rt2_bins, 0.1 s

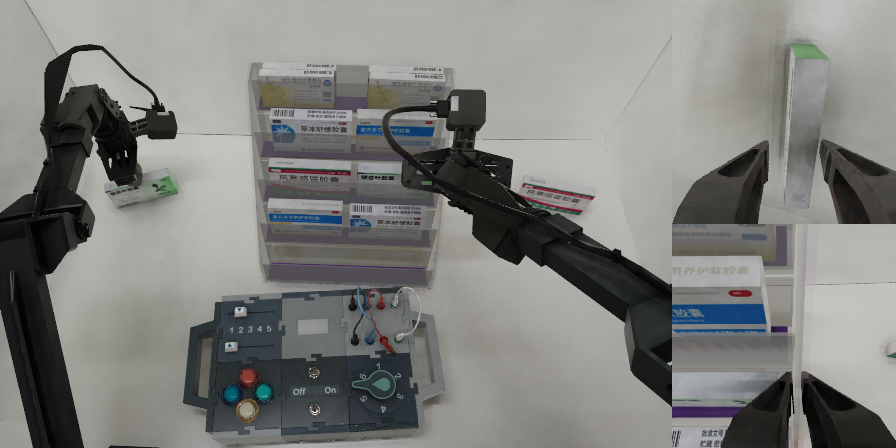R 486 -148 227, 70 -1 -71, -1 -100 1, 4. L 560 418 78, 4 2 -100, -94 -34 -4, 33. Camera 14 7 862, 49 2 -87, 3 -100 0

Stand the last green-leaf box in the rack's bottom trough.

0 128 128 128 128 128 128 255 128 128 129 128 128 128 132
